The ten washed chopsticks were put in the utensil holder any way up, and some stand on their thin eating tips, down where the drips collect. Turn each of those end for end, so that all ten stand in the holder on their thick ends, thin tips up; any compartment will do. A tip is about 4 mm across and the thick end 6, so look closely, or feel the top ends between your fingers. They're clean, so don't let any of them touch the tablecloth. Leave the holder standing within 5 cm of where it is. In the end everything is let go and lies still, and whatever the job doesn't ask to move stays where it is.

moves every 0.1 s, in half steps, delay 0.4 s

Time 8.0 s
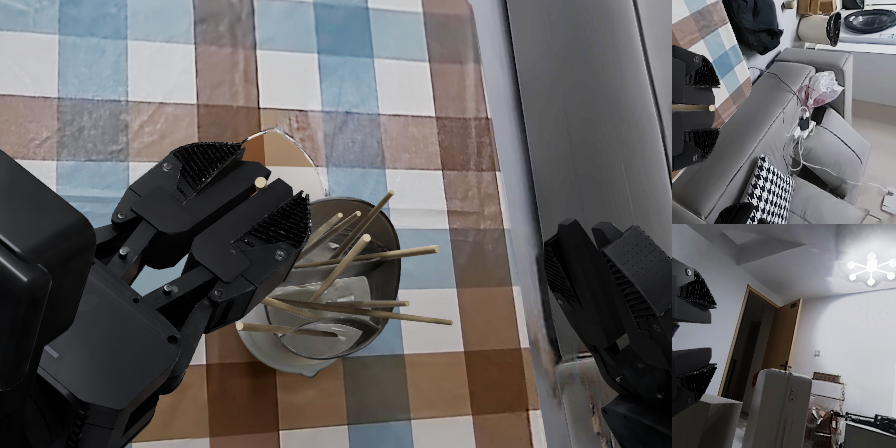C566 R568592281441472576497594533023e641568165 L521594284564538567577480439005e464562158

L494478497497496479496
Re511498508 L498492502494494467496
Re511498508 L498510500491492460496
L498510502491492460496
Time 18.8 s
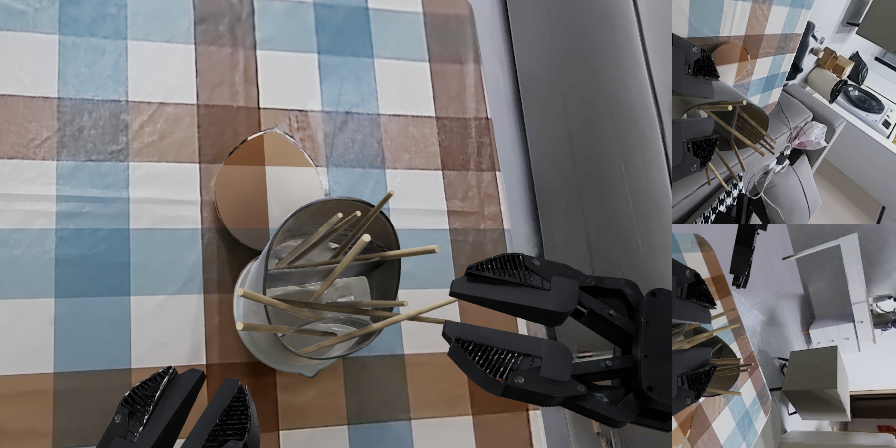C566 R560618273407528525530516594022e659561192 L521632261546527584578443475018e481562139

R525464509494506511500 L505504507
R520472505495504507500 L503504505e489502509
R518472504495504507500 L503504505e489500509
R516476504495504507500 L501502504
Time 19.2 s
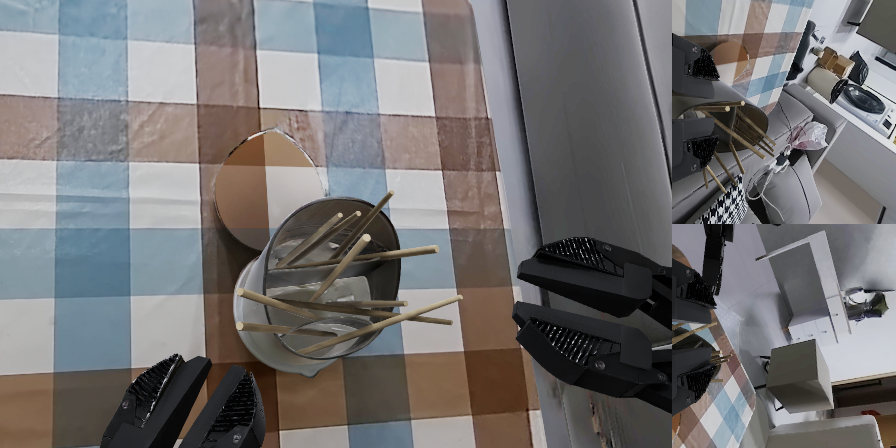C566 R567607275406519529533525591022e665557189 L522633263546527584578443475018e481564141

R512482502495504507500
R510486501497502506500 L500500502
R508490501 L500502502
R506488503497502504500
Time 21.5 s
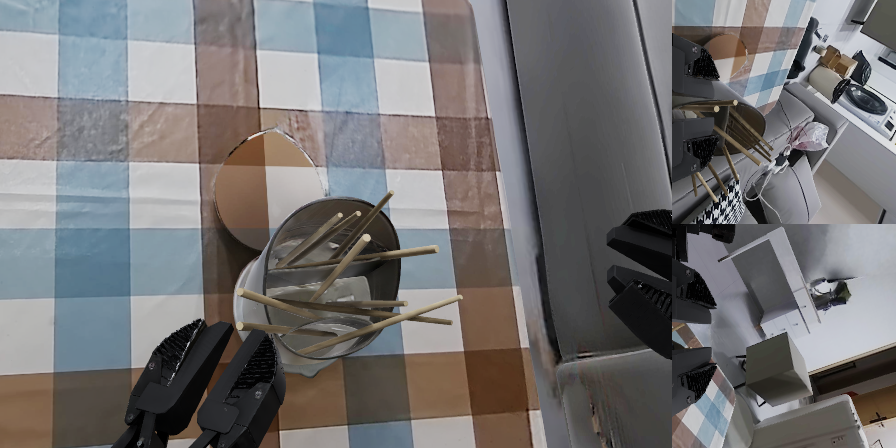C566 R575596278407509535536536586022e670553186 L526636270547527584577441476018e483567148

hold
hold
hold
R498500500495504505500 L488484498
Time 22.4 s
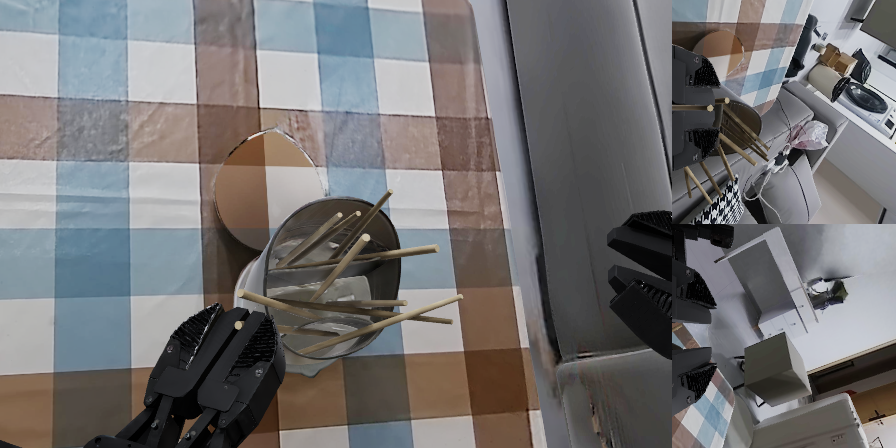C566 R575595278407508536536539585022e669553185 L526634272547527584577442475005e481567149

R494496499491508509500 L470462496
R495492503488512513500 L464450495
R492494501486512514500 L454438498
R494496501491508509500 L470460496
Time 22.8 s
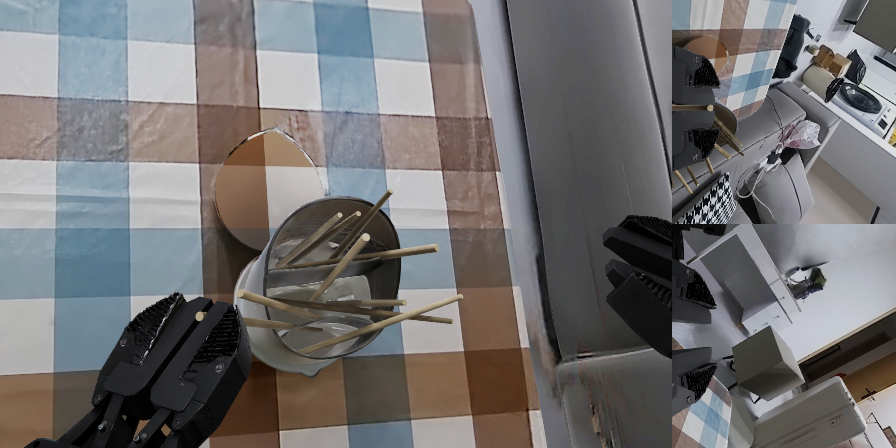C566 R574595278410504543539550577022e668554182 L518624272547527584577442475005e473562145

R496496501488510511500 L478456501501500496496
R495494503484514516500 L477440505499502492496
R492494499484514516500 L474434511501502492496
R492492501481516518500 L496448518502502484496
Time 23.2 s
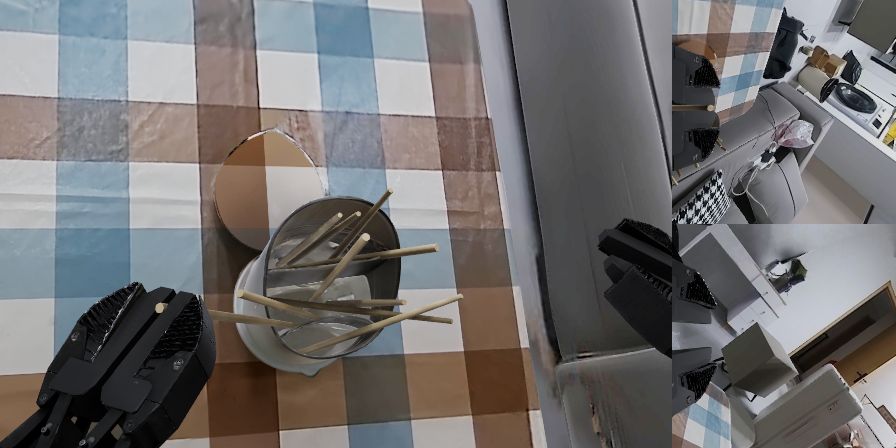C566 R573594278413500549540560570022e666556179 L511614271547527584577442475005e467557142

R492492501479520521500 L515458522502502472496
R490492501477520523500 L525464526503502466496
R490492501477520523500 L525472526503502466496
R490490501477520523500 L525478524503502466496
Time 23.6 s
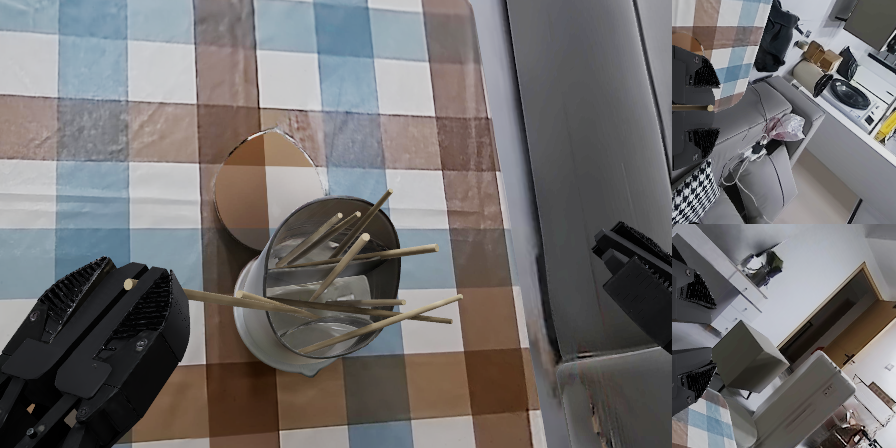C566 R572593279418498558539571558022e664557175 L508604273549524584573437475005e462554142

R490490501477522523500 L523478523503502466496
R490490501477522523500 L521480521503502466496
R490492501477520523500 L520482519504502468496
R494494499486512514500 L513490512503500480496
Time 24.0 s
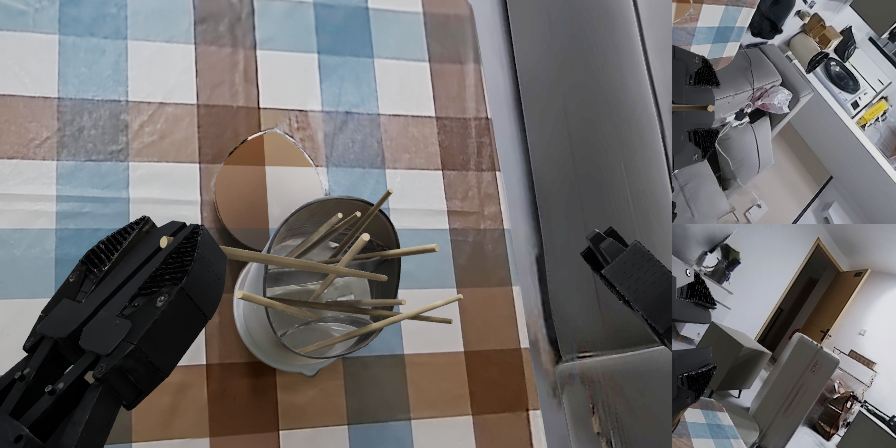C566 R571592279428496570533586539022e659559168 L512597277554510583556422473005e465558145

R494492499488512514500 L511490510500502482496
R495494503484514516500 L511488510501502476496
R492494501486512514500 L509490509501502480496
R494492501486514514500e463506473 L509492507501502478496
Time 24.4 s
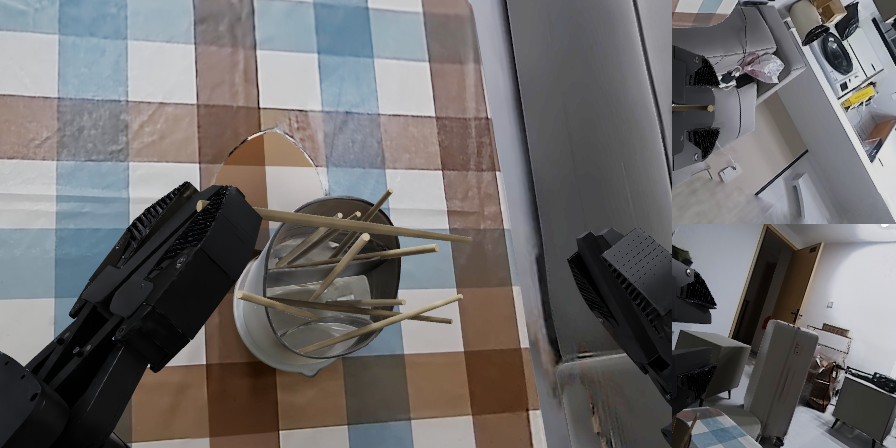C566 R569591279439499580524595520022e652561161 L516593281556496583537412470005e469562150

R494494501481516518500 L507488509504502472496
R496492501486514516500 L507494507503500478496
R496492501486514514500 L505494507500500482496
R494496501484514516500 L505492505501502478496
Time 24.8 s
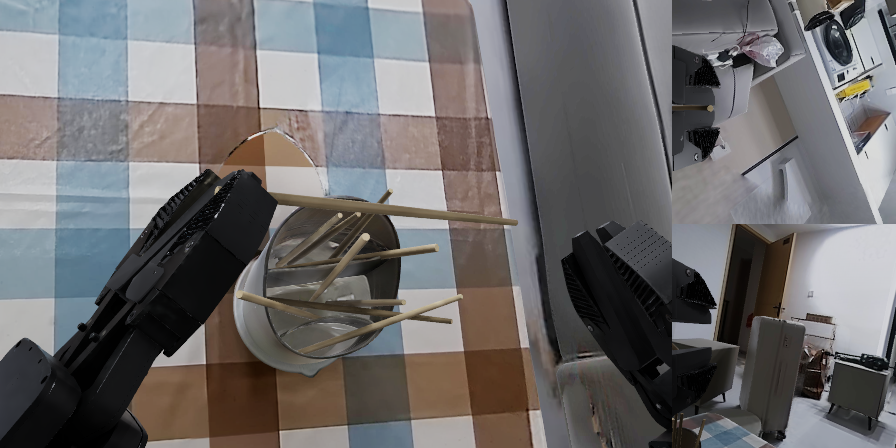C566 R568591280447502585515599508022e647562157 L518591283556487582523408470005e472565153

R494494499490508511500e492502497 L505494505502502484496
R498496500495504503500e511500508 L503498505501500494496
R498496502
R496494501
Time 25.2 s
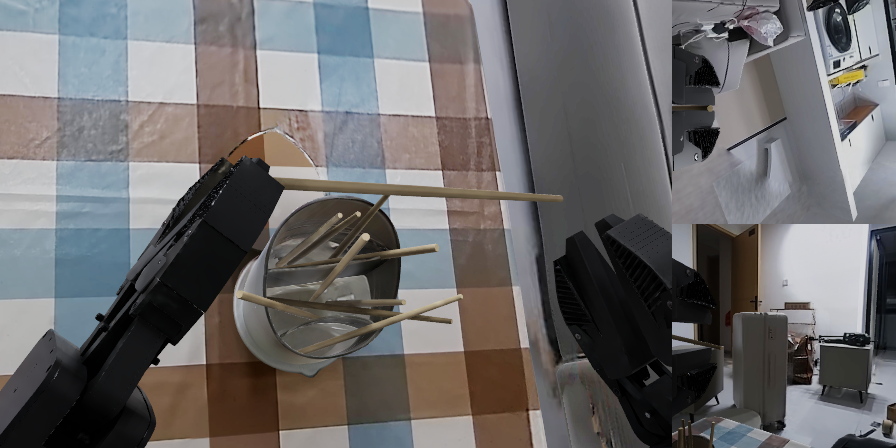C566 R567590280456507589504600495022e640563152 L519590284553477582507405468005e475567155

hold
hold
hold
R497500510502502500500
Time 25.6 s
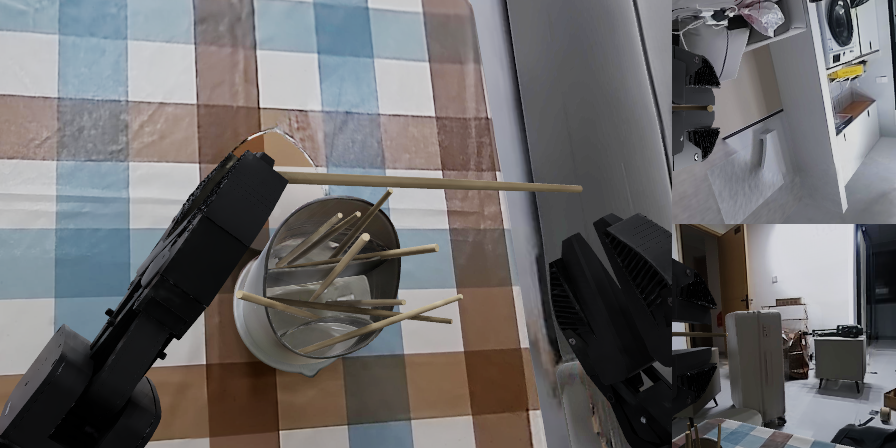C566 R567590280458508590501600491022e639563152 L519590284552474581503405468005e476568157

R494502517500504500500
R487506533
R482506544e491524547
R485504538e502520547
R487504524
R492506511500500500478
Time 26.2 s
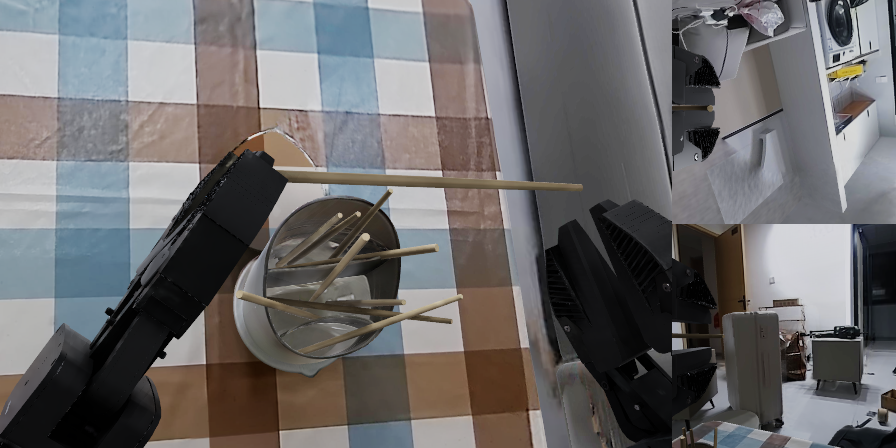C566 R566590282459508591500600491022e638565154 L519590284552474581503405468005e476568157

R497506504500500500478
R500504500500500500486
hold
hold
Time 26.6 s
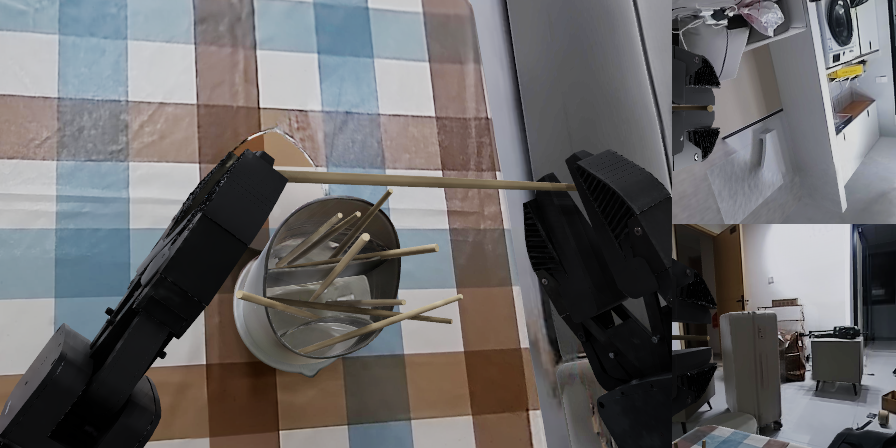C566 R563590289460508591500600491018e637568160 L519589284552474581503405468005e476568157

hold
L500502498500500500515
L499502496500500500515
Re514500512 L489506480500500500513
Re518500515 L478512467500500500506
R495500493502500488498 L472528454499500506500
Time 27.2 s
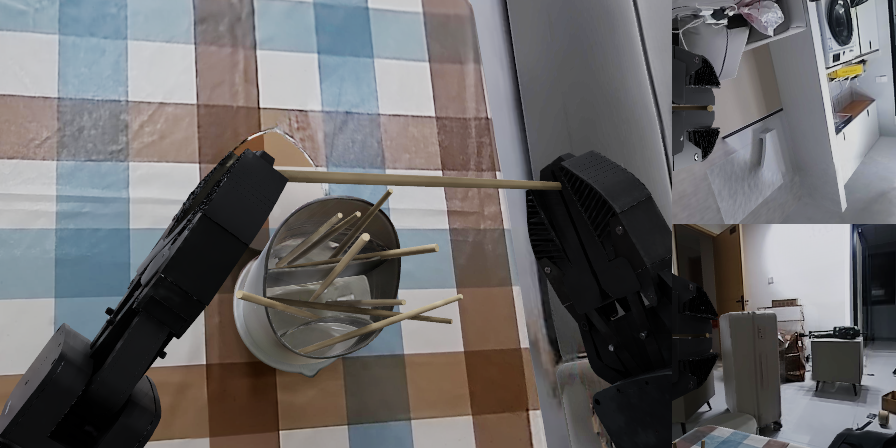C566 R563590289460508591500600492003e637568161 L519589284552474581503405468005e476568157

R493502489501500480498 L473540448499500510500
R492502485502500472498 L484556455496500518500
R495504481503502464498 L494562467495500524500
R493506477501502464498 L502558474496500526500
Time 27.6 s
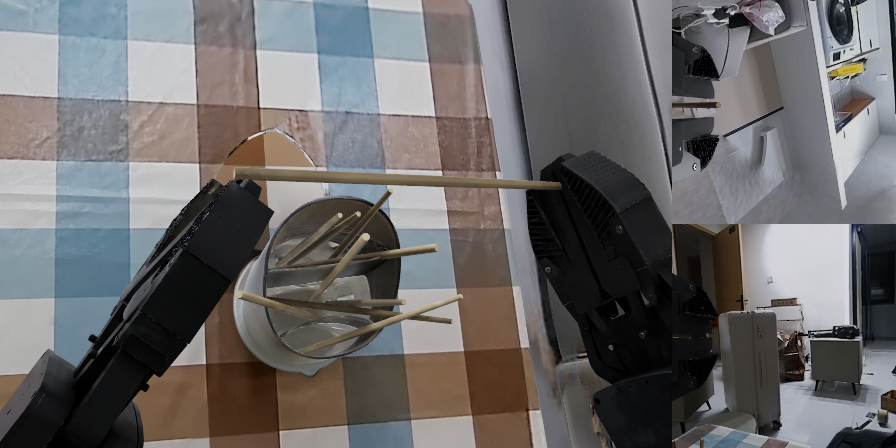C566 R563591289460509591502600492003e638568162 L517591280552473581503406467018e475567154

R491504477501502464498e506500503 L504556474496500528500
R491502479503502464498e505500507 L501554476496500528500
R489500480503500464498 L501550476496500528500
R491504481503500462498 L501546478496500526500
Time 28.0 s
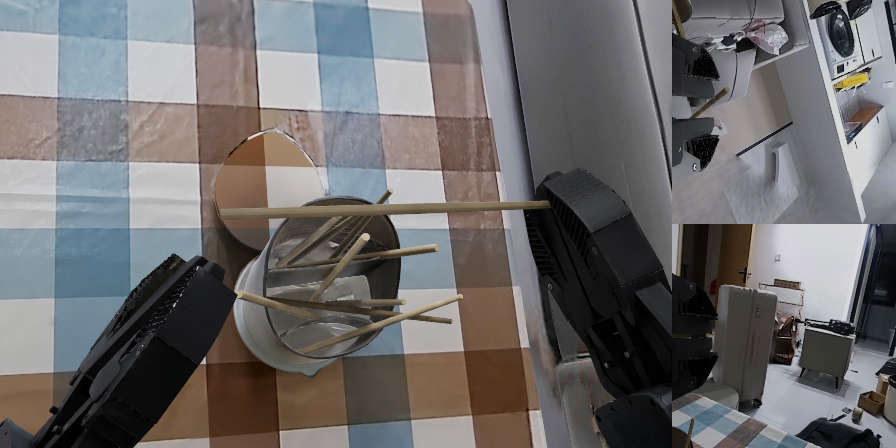C566 R562592286464516592526596493003e638568162 L515601272555481581515406468018e473564150

R491502481503500462498 L503540478496502526500
R491504481501502464498 L502536482496500528500
R491502481503502464498 L502534482498500526500
R489502480503500464498 L504530482498502526500
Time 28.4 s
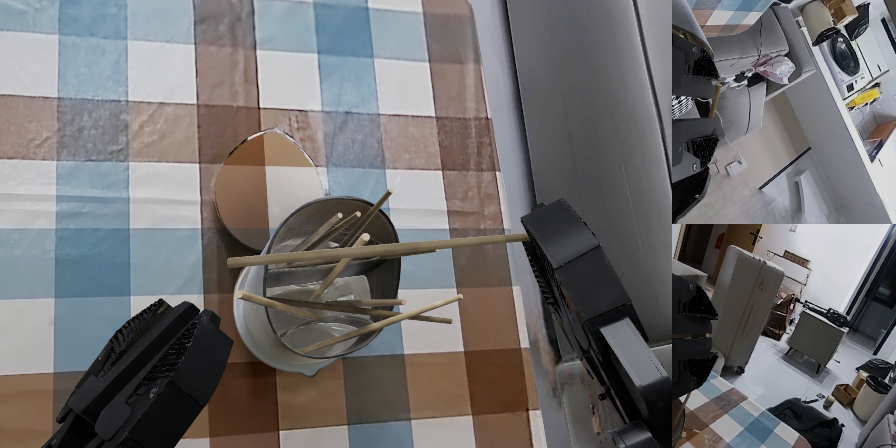C566 R561593282471524593552585494003e638568162 L515611268558495582534411471018e473563147

R491504481501500466498 L502528486496502526500
R493498489501500480498 L501514492498500516500
R493498491503500480498e500504516 L501512490498500514500
R495500489504502474498e499506520 L501514490500500518500
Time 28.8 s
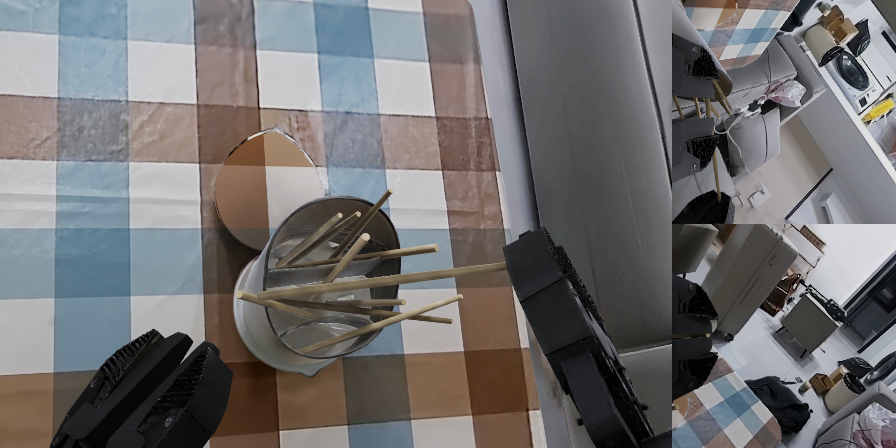C566 R560595278481529594574567495003e637569163 L516619264558508581550418472018e472562144

R491502489501500478498 L501512492500500516500
R492504487502500474498 L501512492498502518500
R494500487502502470498 L499512492497502522500
R493500491501500478498 L501508494498500516500
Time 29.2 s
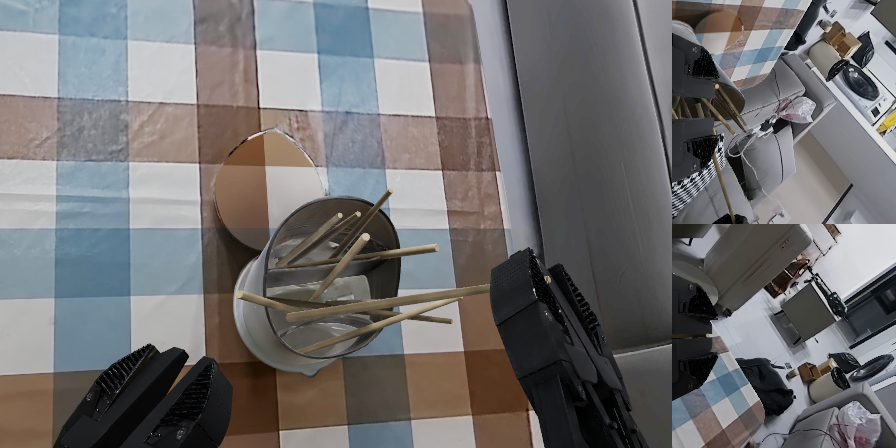C566 R559595275487531594586551495003e636569165 L516623263556517581561425474018e471560143

R495500493501500480498 L503508492498500514500
R497498494502502474498 L501508494500502516500
R495496495502500486498e500504518 L501504496501502510500
R496496497e506502515
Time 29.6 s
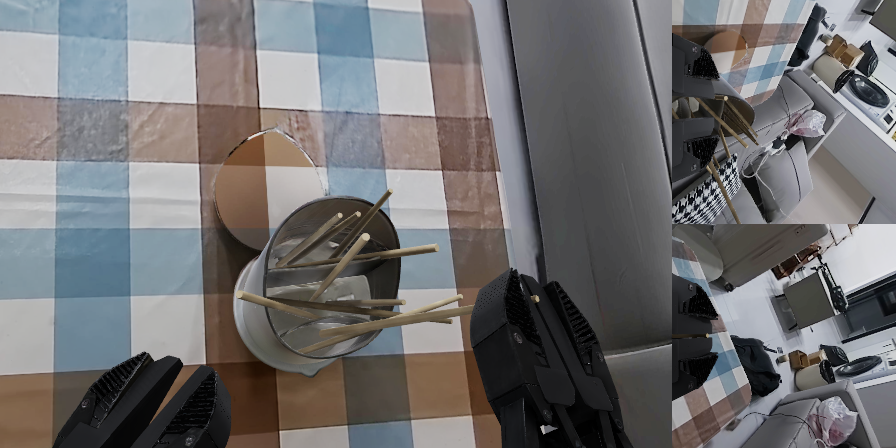C566 R558596273494532595594533494003e635571167 L516625262553525581570434474018e470559141

hold
hold
hold
hold
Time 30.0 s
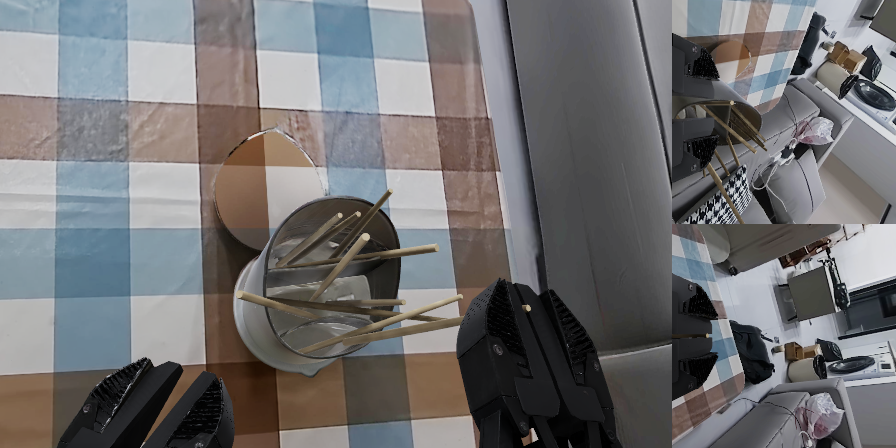C566 R558596272499532595598521494003e634571169 L516627261552530580575439474018e470558140

R497518504
R493536509498502498498
R489556507
R487566506
R488576502
R492546501e491506521
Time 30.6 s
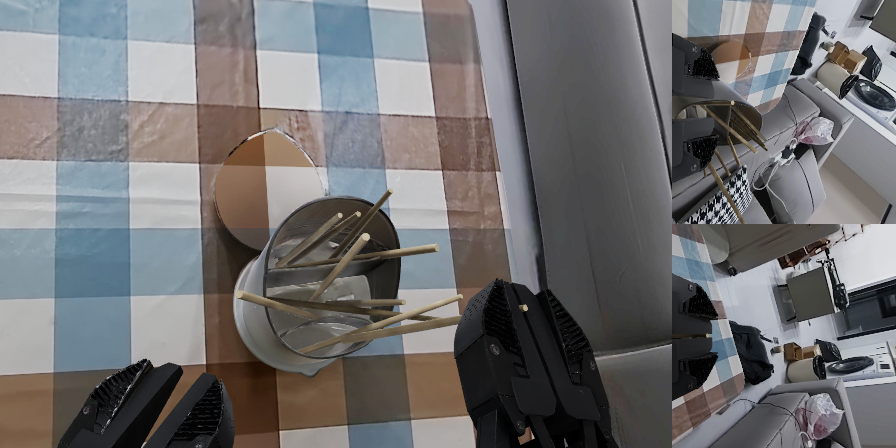C566 R558599272499532595598521494003e634572170 L516627261551530580575439474018e470558140

R492546501e491506525
R485556504
R486560500
R490542501 L502502502
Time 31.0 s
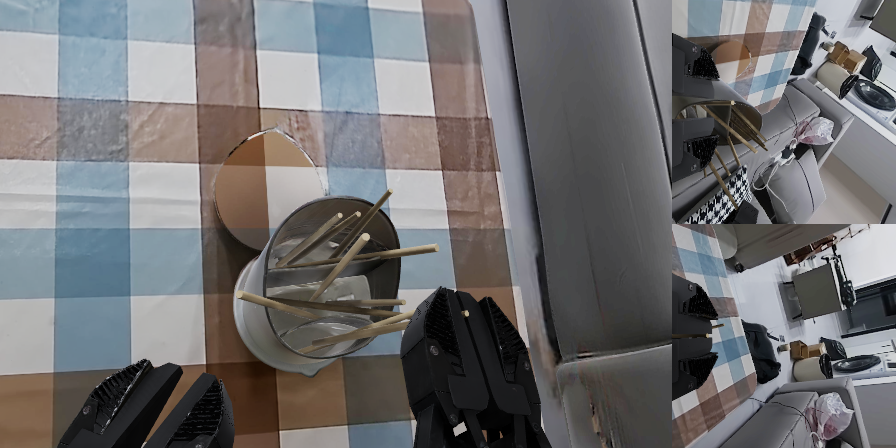C566 R555611273500533595598520493003e628573171 L516627261551530580575440474018e469558140

R492530501e489504523 L503504505
R494518501500500500520e498504526 L510512516
R496506501502498498520 L517518525
R498486486502498500516 L519518527
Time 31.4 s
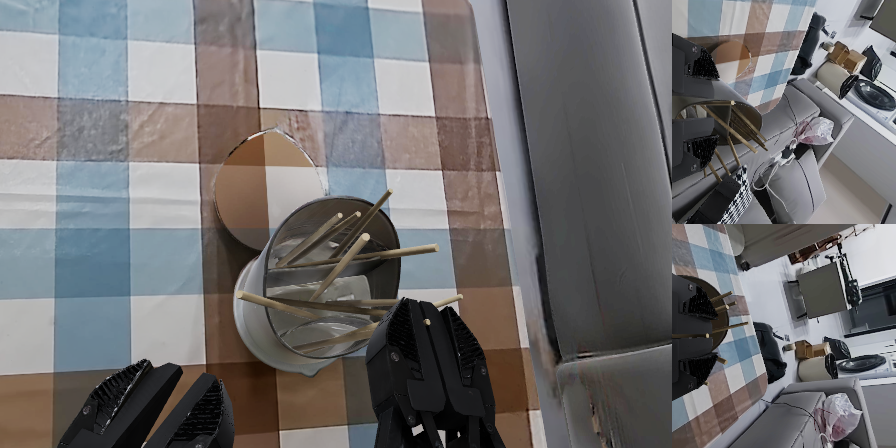C566 R553622273500532595598520493003e625574175 L516627261552530580575440474018e470558141

R500474472500500500506 L515516522
R497476477 L508510513
R498476486499496506500e527496508 L507508511
R506476487501496508500e537496511 L507510511
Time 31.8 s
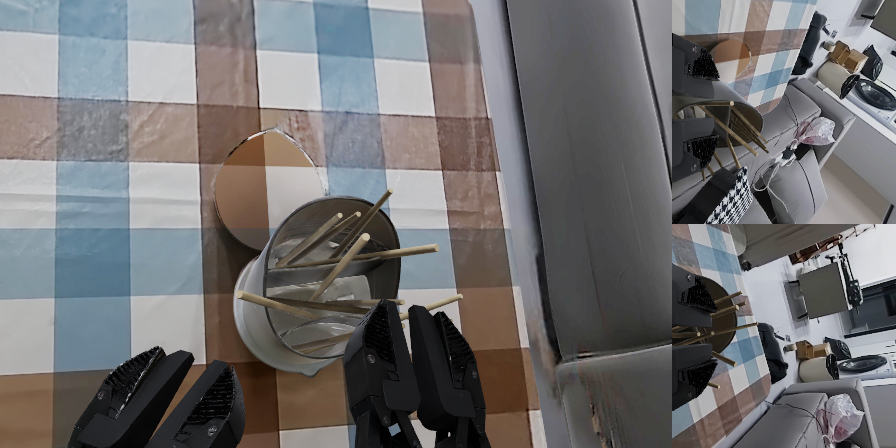C566 R552624273500532595598520494018e624574178 L519629264552530580575440474018e471560143

R503472490503496508500 L507508509
R499478492501496508500 L505506507
R501486494501498506500 L503506505
R502490498502494516500 L505508507
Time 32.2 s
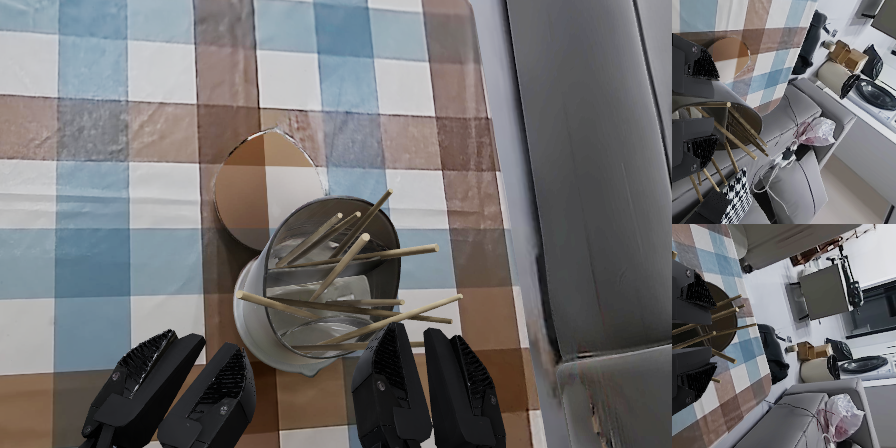C566 R553620269498533595597522494021e628574177 L521631267552530580575440474018e473563146

R504490501502490527500 L507508509498498502500
R510492501501492520500 L507506509
R506492503501492520500 L509504509
R505488505502490527500 L507506511
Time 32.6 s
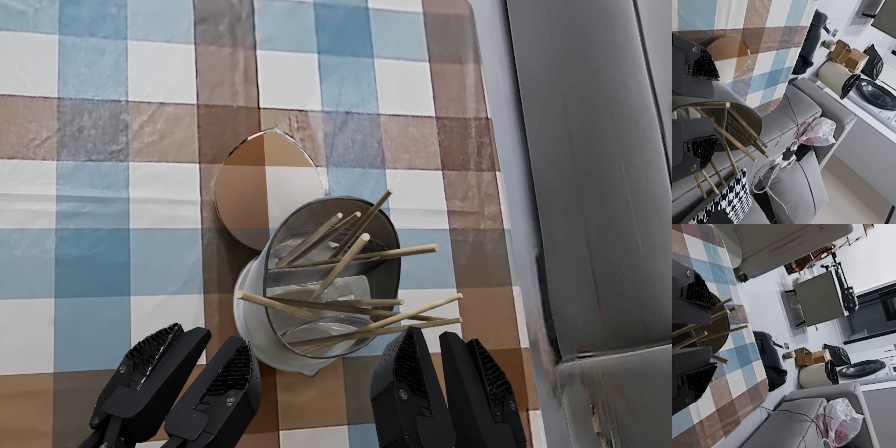C566 R554617268494531595596528497021e633573177 L522632268552530580575440474018e474564147

R508494501502494516500 L503506506
R506498501501498506500 L503504505
R498498500
hold
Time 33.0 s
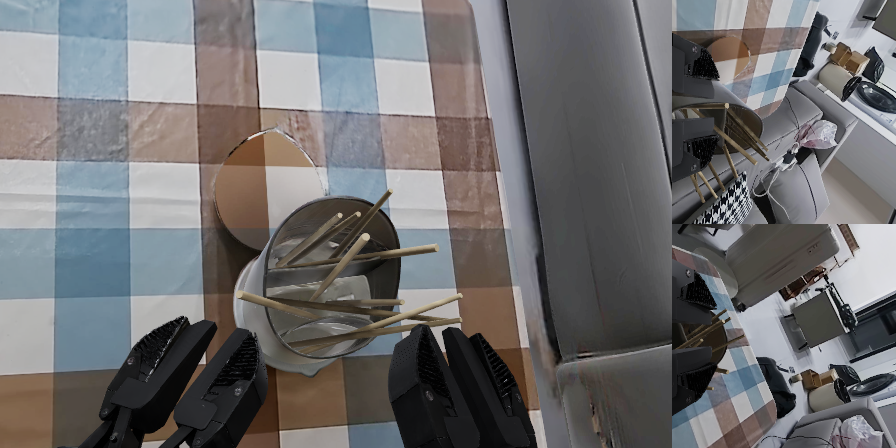C566 R555615269480527594588547505021e638571177 L523633270551531581576440475018e475565148

hold
hold
hold
hold
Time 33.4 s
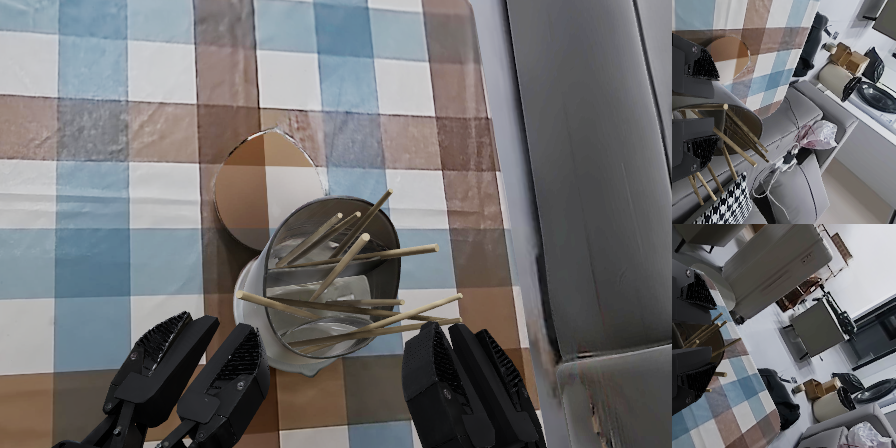C566 R555615269478526594587549506021e640571176 L523634270551531581576440475018e476565149

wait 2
L503502506500500498500
L506506515501502494500
L516510528
L521512539
L522508533
L513506524
L504504513500500502482
L501502504500500502482
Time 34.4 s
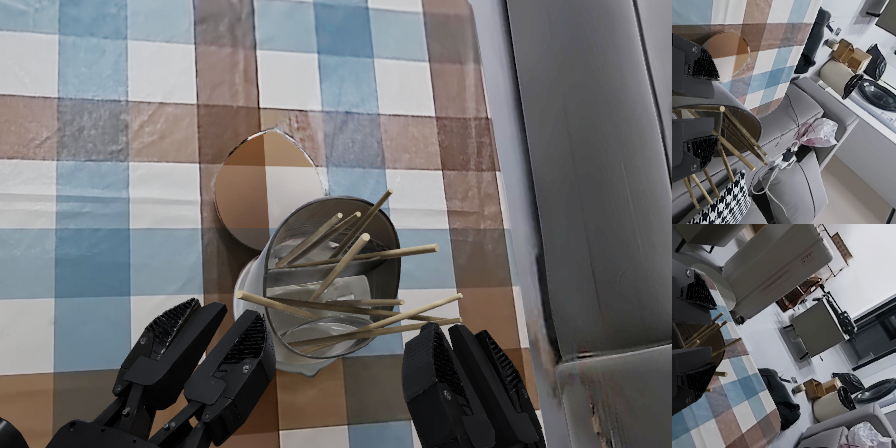C566 R555615269478526594587549506021e640571176 L525636274552530580574438474018e478567153

L500500500500498500488
hold
hold
hold
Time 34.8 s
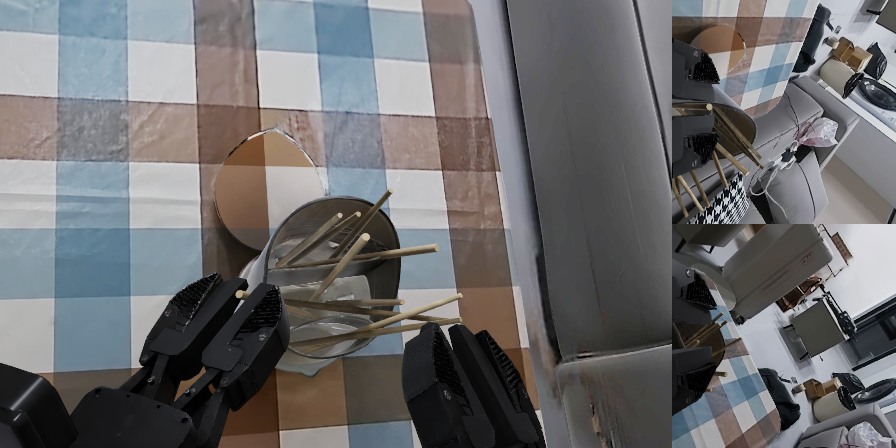C566 R555615269478526594587549506021e640571176 L528637278552530580575439474009e480569157

L488484498
L476470499
L460454500
L451446501
L449440501
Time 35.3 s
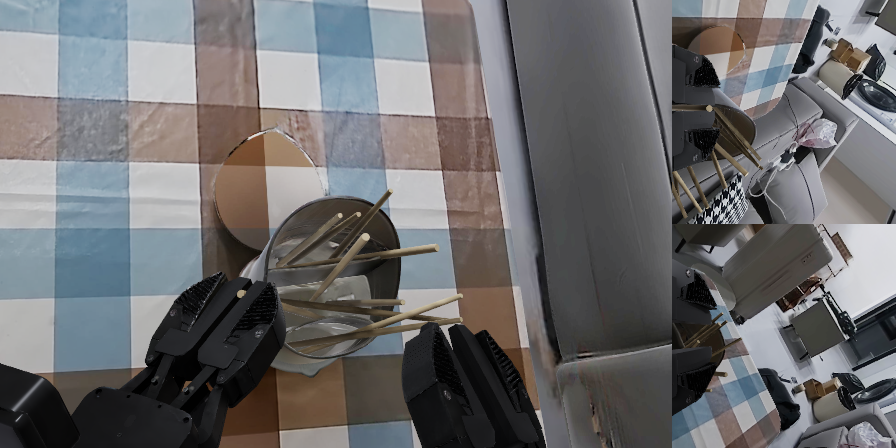C566 R555615269478526594587549506021e640571176 L528636278552530580575438475005e479569156

L468462500
L468464500
L462452499
L449440503
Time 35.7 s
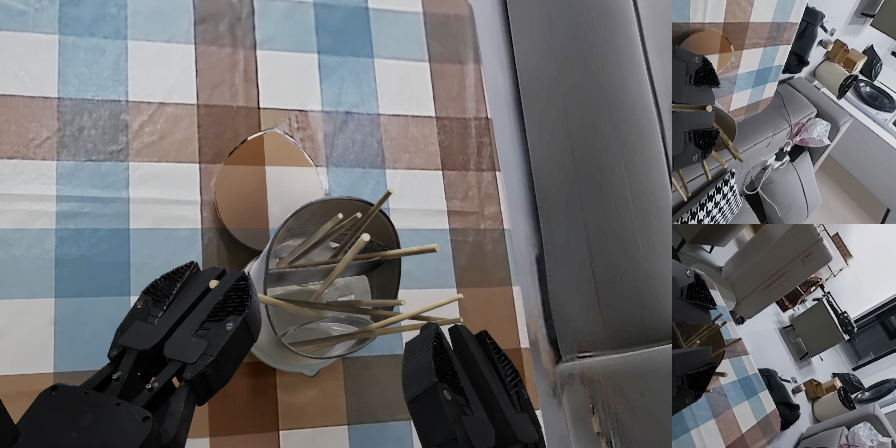C566 R555615269478526594587549506021e640571176 L521627278552530580574438475005e473566153

L466460499
R504494503501496506500 L468460500
R505490505502494512500 L466448499500502498496
R511488508502496514500 L455434504
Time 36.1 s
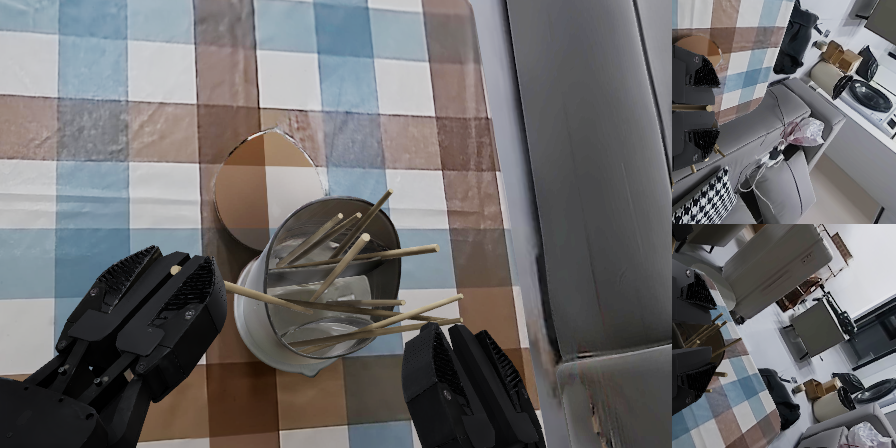C566 R555615269478526594587549506021e640571176 L513618278552530580574438475005e467561150

R505492505501498510500 L471460502
R511484508502492518500 L495462507502500488496
R514474512502486531500 L511452510501500476496
R522470517504486533500 L522452515504498470496
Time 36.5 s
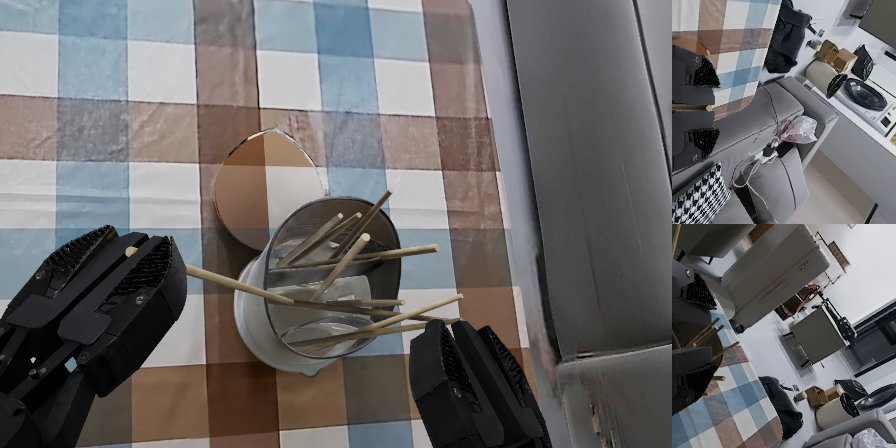C566 R556613269474524594584554509021e642570177 L506608278552529580574437474005e461557149

R516466516505486535500 L530466516505498466496
R518468517505486535500 L533480513503500464496
R518468517505486535500 L531482512503500464496
R518466519505486535500 L527482512505500466496
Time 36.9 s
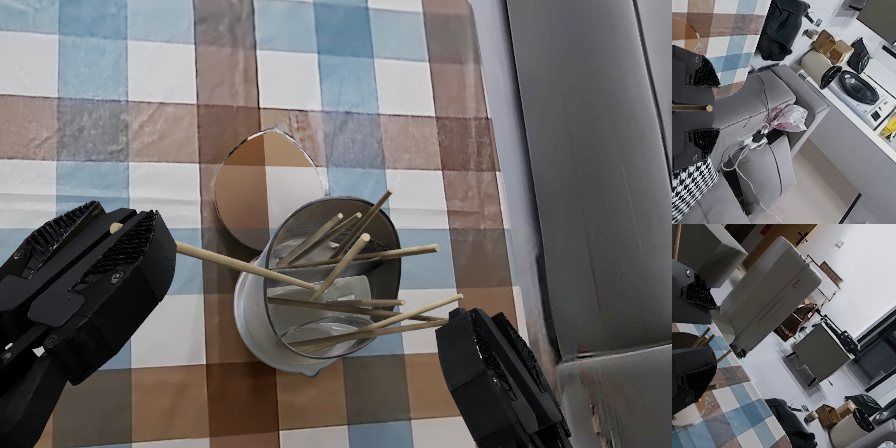C566 R558610271464518591572568515021e648568178 L506599279555522580566430474005e459555148

R518466519503486535500 L525484511505498466496
R518466519503486535500 L521486511503498464496
R518466519505486535500e514492504 L519488509503500464496
R512480514503492519500e506496499 L511494506503500480496
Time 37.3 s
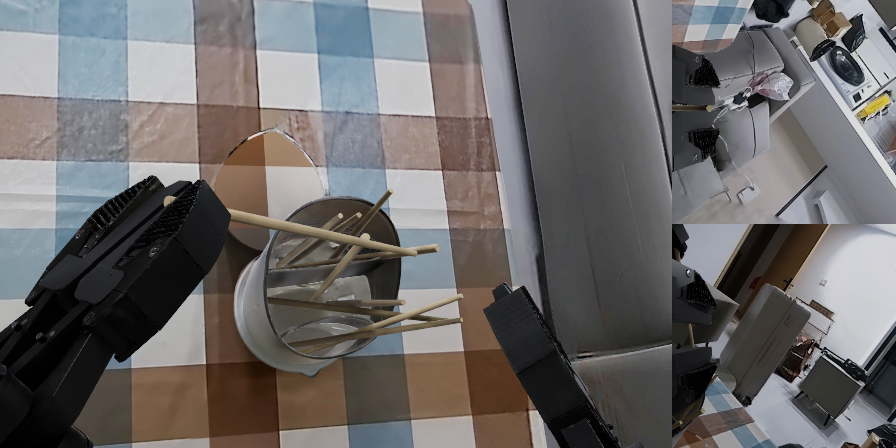C566 R561604274451504587549584524021e654565181 L512594281558505581546416472005e465560150

R514490512502496514500 L507496505502500484496
R511488508501492520500 L505492505503500480496
R513488512502492518500 L507494505501500480496
R511490512501496510500 L505496505500500486496
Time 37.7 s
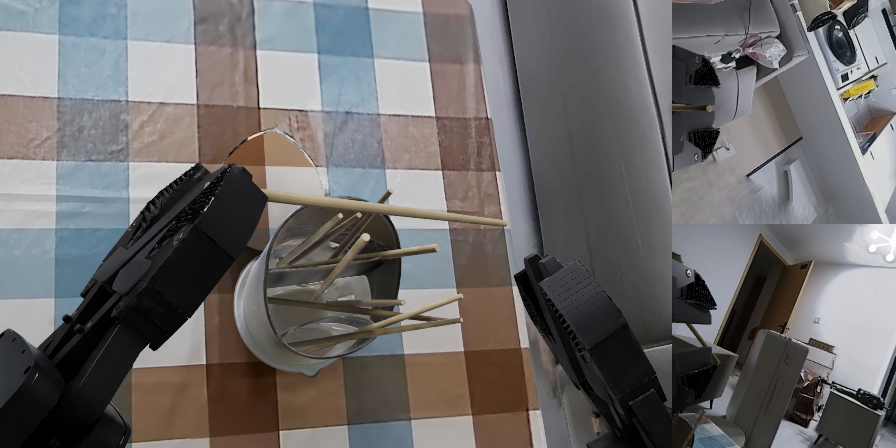C566 R564597277443488581524592530021e658562183 L517591283557489581525408470005e471565153

R509492509501496508500 L503496505502498488496
R509490507502494512500 L502496502502498488496
R511490510502494512500 L504498503502500486496
R511492510500496512500 L504496503502500486496
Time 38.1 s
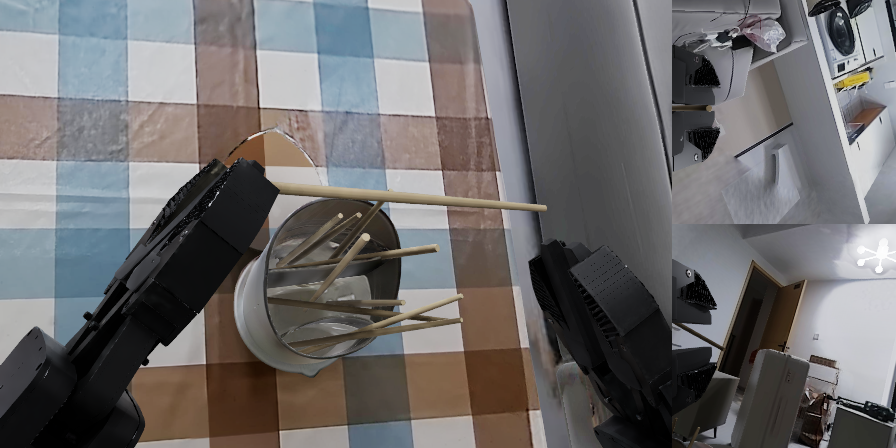C566 R566595279442480579510594531021e658562184 L518590283555481581514406469005e474567155

R507494507501498508500 L503498505501500492496
R503498505 L502498502
hold
hold
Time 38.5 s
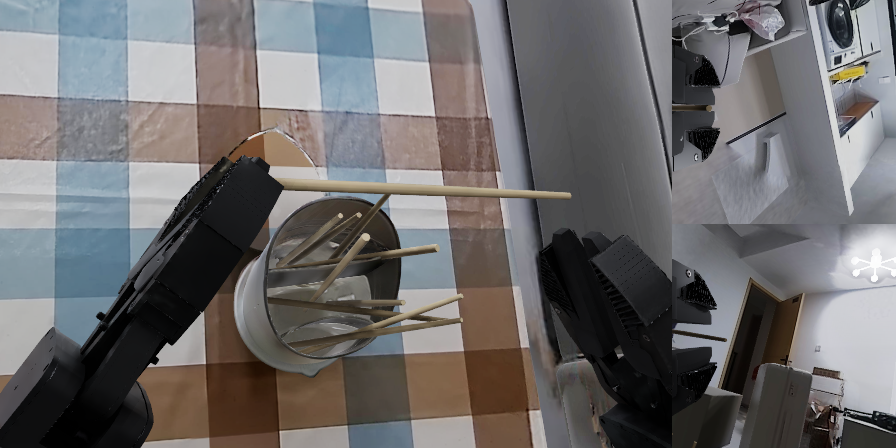C566 R567592280441474576500595532021e659562185 L519590284553475581505406468005e476568156

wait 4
R495500507
R492498515500502498500
R482492526
R473488533
R476488527
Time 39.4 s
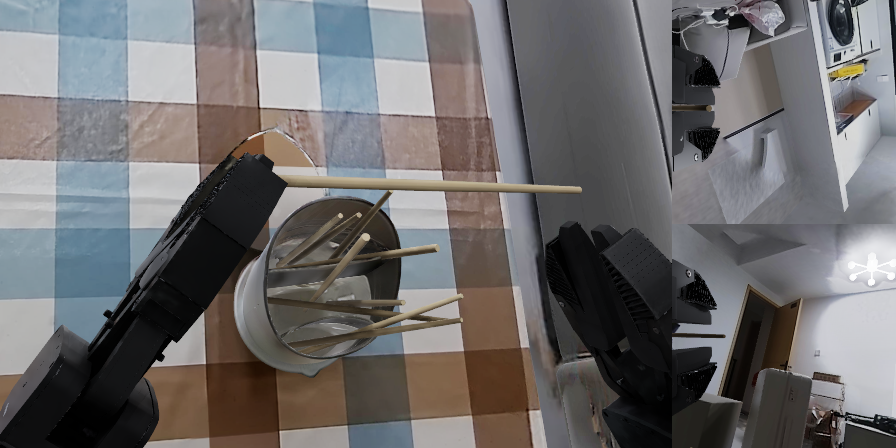C566 R568592281441472576498594533021e658562186 L519590284552474581503406467005e477568157

R483492518
R493500507500500500479
R496500501500498500479
R498502498500498500486
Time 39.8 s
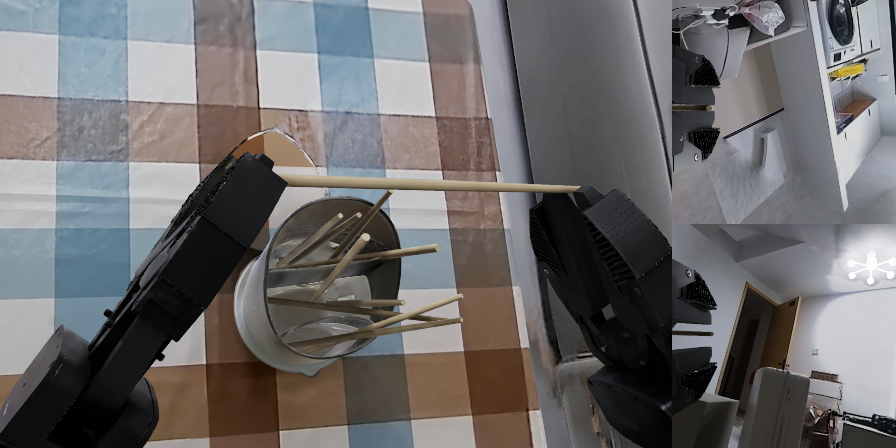C566 R564590286441472576498594533021e656563188 L519590284552474581503406467005e477568157

hold
hold
hold
L500500498500500498515
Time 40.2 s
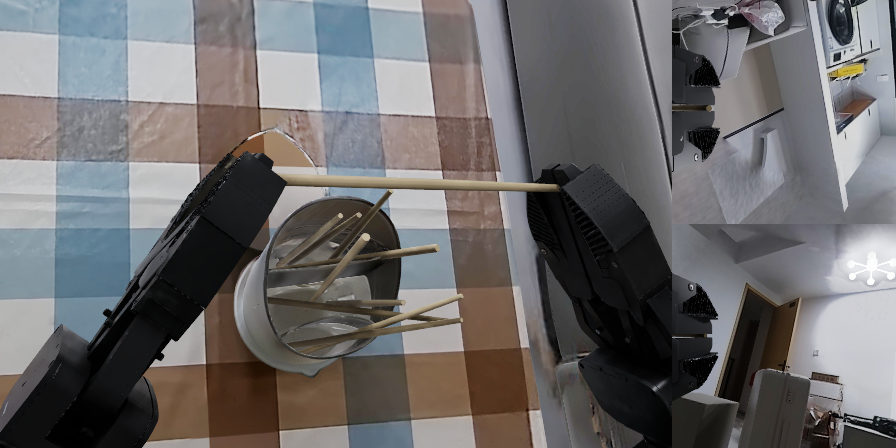C566 R563589288441472576498594533003e655564190 L519589284552474581503406467005e477568157

L498500498500500498515
L488508482500500500512
L478516467498500500505
R492500497505496491498 L470520457
R487500494510492483498 L470518457
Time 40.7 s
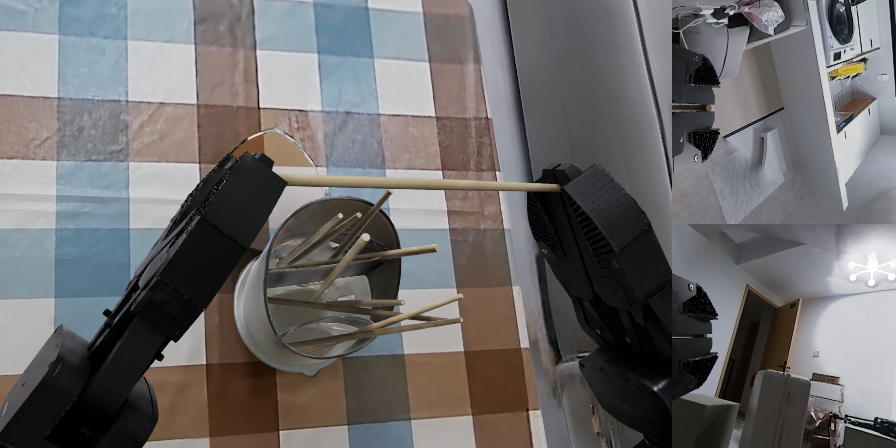C566 R563589288441472576498594533003e655564190 L519589284552473581502406467010e477568156

R483500494515488476498 L477510475
R481502493518486470498 L485504492
R477506491519484468497 L488498498500496498500
R474508486516484470497 L490498499
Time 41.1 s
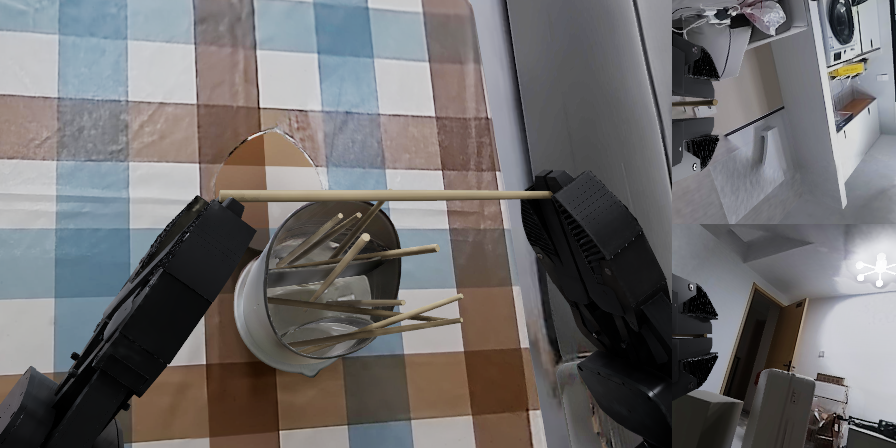C566 R561589287438472573501593536003e656564191 L515591278552473581502406467018e475566153

R474510486516484470496 L492496499
R470506484518482470496 L490494501
R468504481518480470495 L492496499
R468506481516482470494 L492496497502498498500
